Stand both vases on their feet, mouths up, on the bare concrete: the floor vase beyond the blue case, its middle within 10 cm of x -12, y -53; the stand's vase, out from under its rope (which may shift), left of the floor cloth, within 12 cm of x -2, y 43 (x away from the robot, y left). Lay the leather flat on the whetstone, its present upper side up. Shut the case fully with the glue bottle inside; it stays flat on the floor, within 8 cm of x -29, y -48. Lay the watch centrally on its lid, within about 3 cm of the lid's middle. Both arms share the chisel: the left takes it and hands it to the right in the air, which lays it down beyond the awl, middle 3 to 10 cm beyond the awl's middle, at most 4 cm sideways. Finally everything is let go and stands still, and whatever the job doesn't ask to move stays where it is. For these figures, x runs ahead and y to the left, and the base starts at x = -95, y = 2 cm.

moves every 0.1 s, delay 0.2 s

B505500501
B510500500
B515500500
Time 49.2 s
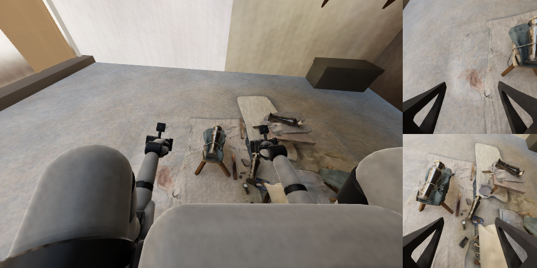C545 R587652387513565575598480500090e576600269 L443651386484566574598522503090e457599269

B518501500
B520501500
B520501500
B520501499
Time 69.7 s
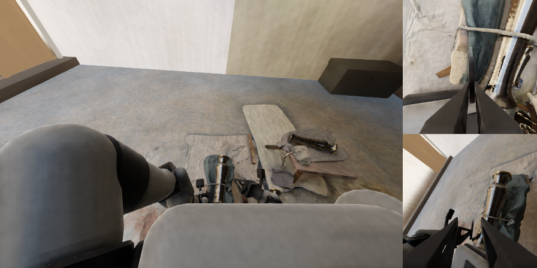C546 R549671336438536570570565529040e577608225 L515713329533586540593463505010e480589294

R496492503 L511477505507507491500
R496493502 L513474506509509489500
R496492502 L513473506509508488500
R496492502 L513474506510508488500
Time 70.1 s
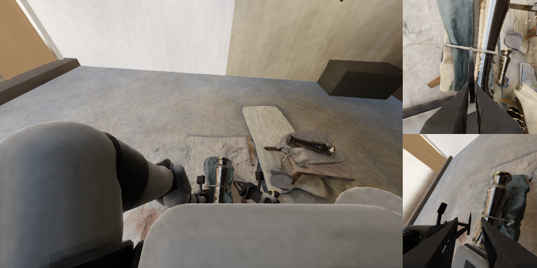C546 R545675334439536571571565528040e570608225 L515708331547577544587452492010e474587294

R495493502 L513474506511508488500
R496494502 L514474506511508488500
R496494502 L515474506511508488500
R496494502 L518473507509507491500
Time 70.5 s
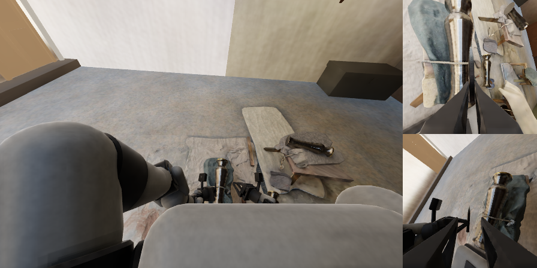C546 R547678327438536570570565528040e572608221 L524701328564559548575439475010e475587287

R496495501 L520474507506505494500
R496494501 L521474508504503497500
R495493502 L524474509503502498500
R495493503 L515482507
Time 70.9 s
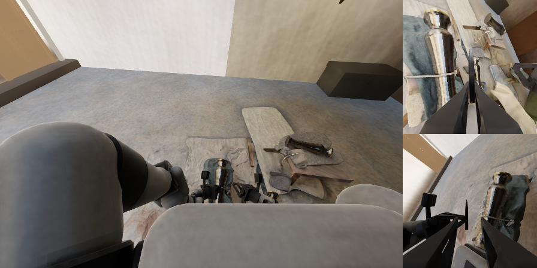C546 R547680327439536570570565528040e572608222 L531693330574546548565434463010e476587287

R496492503 L505492504
R496494502 L499498502
R496495501 L498499501
R496495501
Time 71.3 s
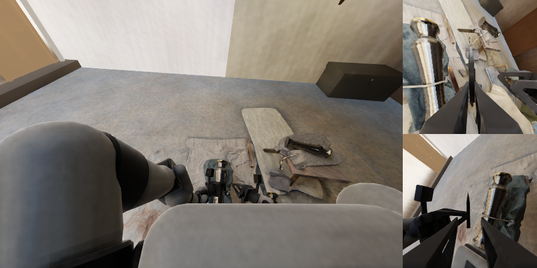C546 R547682334439536571571565528040e570609229 L535691338576544548563433461010e477587294

R496495501
R496496501 L498499501
R496496501 L498499501
R497496501
R497496501
R497496501
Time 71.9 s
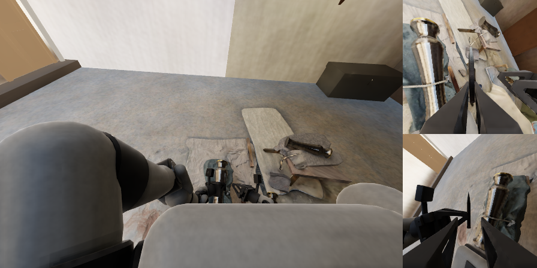C546 R546682334439535571570565528040e570609229 L535692338576544548564434461010e477587294

R497497501
R497497501
R498497501
R498497501
R498497501
R498497501
R498497501
R499498501
R499498501
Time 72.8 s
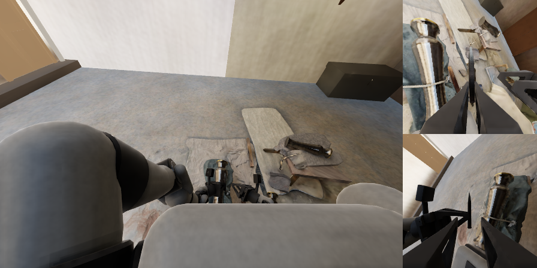C546 R546682334438535571570565529040e570609229 L535692338576544548564434460010e477587294

R500498501
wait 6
R493503507
R487508514
R482508519
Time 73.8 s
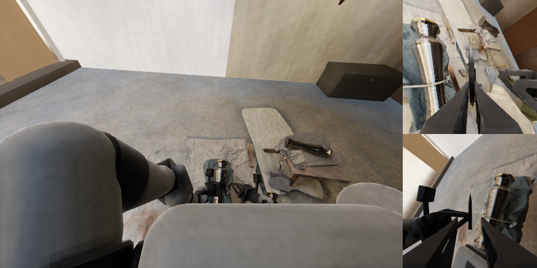C546 R545682334438535570570565529040e570609230 L535692338576545548564434460010e477587294

R486506519
R490504516
R495502509
R495502507
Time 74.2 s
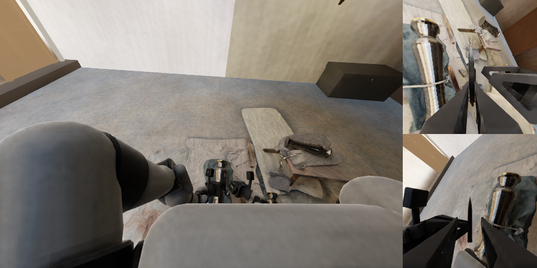C546 R539686341438534570569565530040e567610238 L535692338576545548564434460010e477587294

R495503507
R493503507
R497501506
R497501505
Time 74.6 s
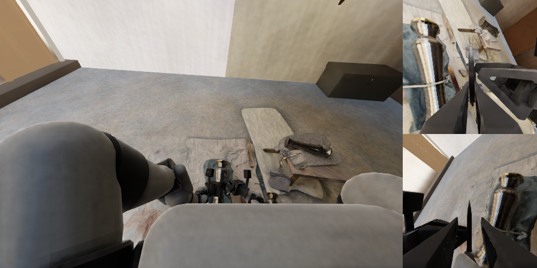C546 R537688344438534570569565530040e565611242 L535692338576545548564434460010e477587294

R497501504
R495501505
R496502506
R497501504
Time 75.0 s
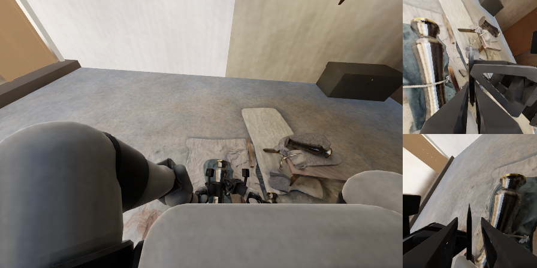C546 R535688345438534570570565530040e564611244 L535692338576545548564434460010e477587294

R499499502
hold
hold
hold
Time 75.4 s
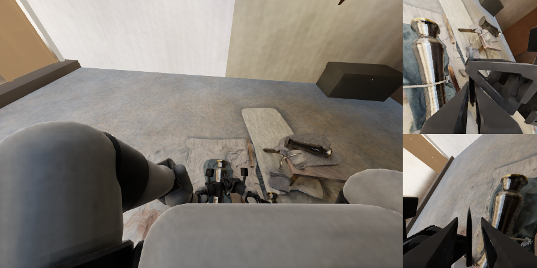C546 R534689347438534571570565530040e563611246 L535692338576545548564434460010e477587294

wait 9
R500499500500500500495
R500499500500500500495
R500499500500500500490
R500499501500500500490
R500499501500500500490
R500498501500500500490
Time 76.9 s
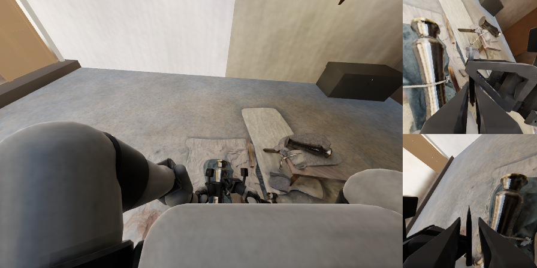C546 R534689346438534570570566529028e563611246 L535692338576545548564434460010e477587294

R500498501500500500490
R500498501500500500491
R500498500500500500493
R501498500500500500495
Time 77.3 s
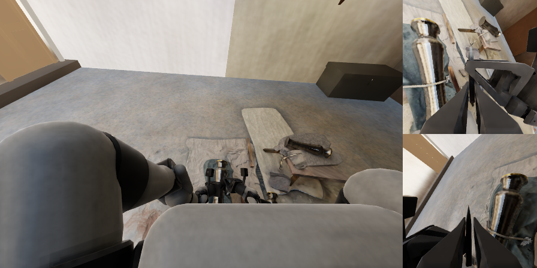C546 R534689347438534570569566530012e563611246 L535692338576545548564434460010e477587294

R501498500500500500495
R501499500500500500495
R501499500500500500505
R501498500
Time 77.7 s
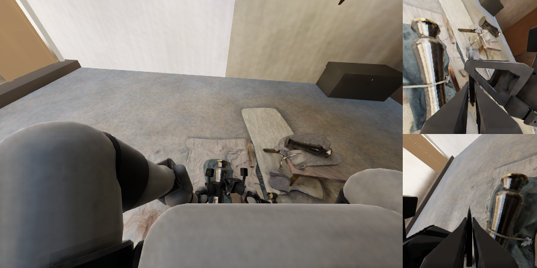C546 R534689347438534570569566530010e563611247 L535692338576545548564434460010e477587294

R501498500
R501498500
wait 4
R501498501
R501498501
hold
hold
hold
L500499500500500500527
L501499500500500500527
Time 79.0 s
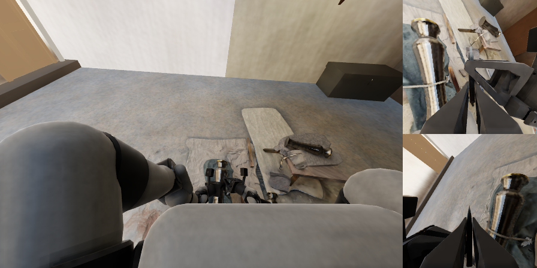C546 R534689347438534570569566530010e563611247 L535692338576545548564434460010e477587294

L501498500500500500517
L505496500
L505496499
L505496500
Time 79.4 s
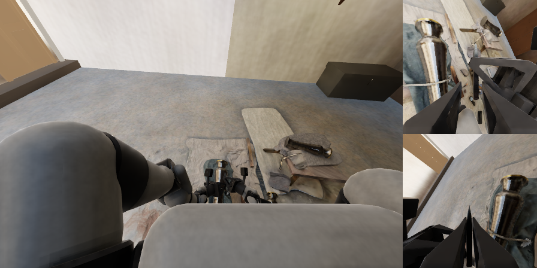C546 R534689347438534571570565530010e563610247 L533692338575546548565435461035e476587294

R499500498 L505497500
R509506503 L501495497501500499500
R519511509499500499500 L498493496503500499500
R530511505495503495500 L495493496502501500500
R534502504494505492500 L492497496499501502500
R526500502495504493500 L492499495
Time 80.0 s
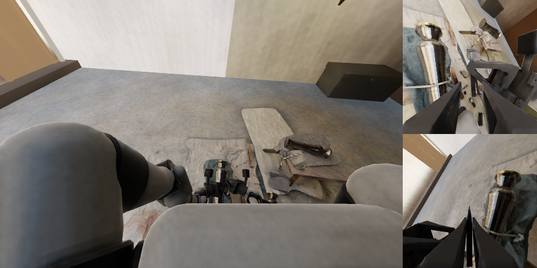C546 R540695347439537570571565527010e564609252 L533692338575544550565436459035e476587294

R530503496493504491500 L494505503494500505500
R535506492491505489500 L495513509490501509500
R529504492493504491500 L497509513493501509500
R529507488492505492500 L502506516494501508500
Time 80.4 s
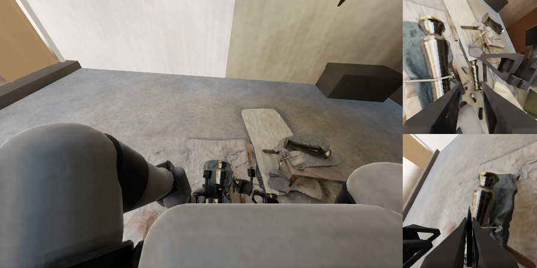C546 R553697348449551569580557517010e568608252 L530697337572554544569437464035e478587293

R533509488490506490500 L502512513491501510500
R529506492492505492500 L501510511493500508500
R529505491493505492500 L502510509493500508500
R531507489491505490500 L501515508490501510500
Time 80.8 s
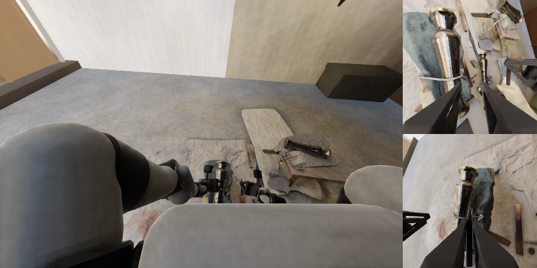C546 R563701344459564566587549506010e571608249 L529700344565565539576443468035e481587293

R530508489492505491500 L502512509492501508500
R529510487493504491500 L505510507493500507500
R529513484492504491500 L507514500491500507500e515518498
R531519482492504491500 L504517507492500508500e513519507
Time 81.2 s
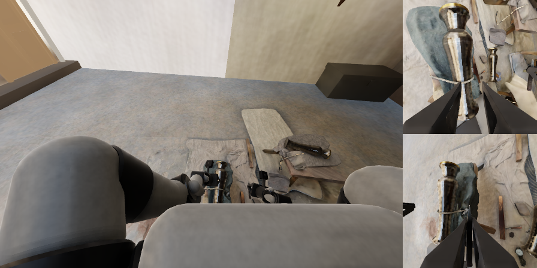C546 R574703341471574561592539496010e573609247 L527705350556577531583451473035e488594287

R529527477493504491500 L499515515495500508500
R515520484496503495500 L501512510496500505500
R514521483496502496500 L501512509496500505500
R510514490497502497500 L499510506496500504500
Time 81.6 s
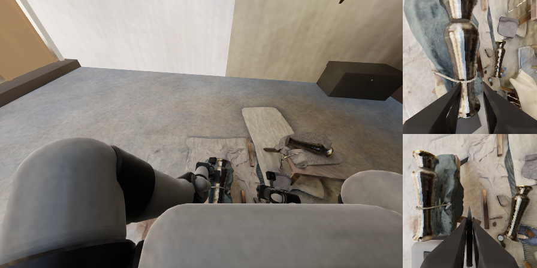C546 R584703327485583554596525488010e575610235 L528703345547586522588458476035e492593281

R518518487496503495500 L499511508496500505500
R510513490497502497500 L500510505496500503500
R506510493 L502508504
R509516488498501497500 L501508504498499502500
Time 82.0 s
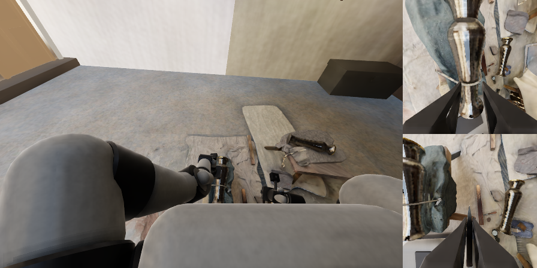C546 R587703335490585551597521486010e574613242 L526702359542589517590462478035e493593295

R515523480497501495500 L500508505496500504500
R519530473496502494500 L501508508496500505500
R512524479496501496500 L500507507498500503500
R510523481497501497500 L501507502
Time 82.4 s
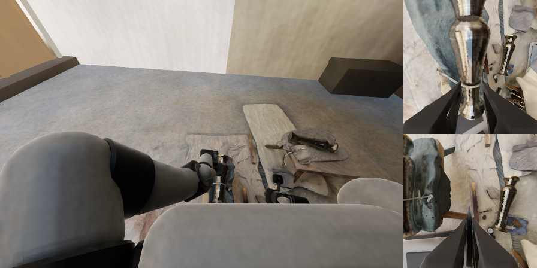C546 R591700324494587550597516483010e574611232 L526697354538591513591465478035e493589291

R513523481498501496500 L500505499
R516527476497501494500 L501502499
R510518483498500496500 L501502499
R509516485498500497500 L501501498
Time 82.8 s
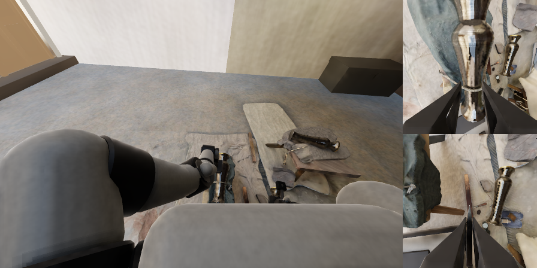C546 R597704318499589546598511482010e577609231 L528692358536592512592467478035e496586294

R510517486499500496500 L502501499
R510518484498500496500
R506515487499500497500 L502500499
R504511492 L502500499
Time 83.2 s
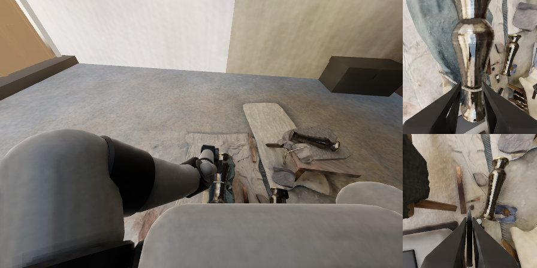C546 R602711310504590543598504481010e577609231 L528692357536592512592467479035e496585295

R504509494499500498500 L502501499
R503508495 L502501499
R502507498 L502501498
R502506498500500499500 L501501498
